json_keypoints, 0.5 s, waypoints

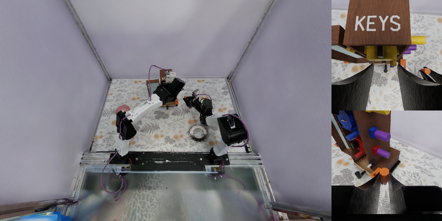R 406 -124 160, 76 65 0, 65 -76 -1, 17. L 405 0 258, 88 9 -47, 9 -100 -4, 49. Camera -173 -1 957, 51 2 -86, 1 -100 -2
{"right": {"points": [314.9, -202.1, 159.9, 394.3, -110.3, 159.7, 418.0, -138.1, 159.5]}, "left": {"points": [299.9, -10.7, 315.0, 408.0, -33.9, 257.3, 402.2, 34.5, 259.7]}}

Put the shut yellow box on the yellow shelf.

{"right": {"points": [314.7, -202.2, 159.6, 399.5, -116.7, 159.5, 412.5, -131.9, 159.4]}, "left": {"points": [287.7, -5.6, 325.2, 394.7, -4.0, 270.0, 392.6, 15.9, 270.3]}}
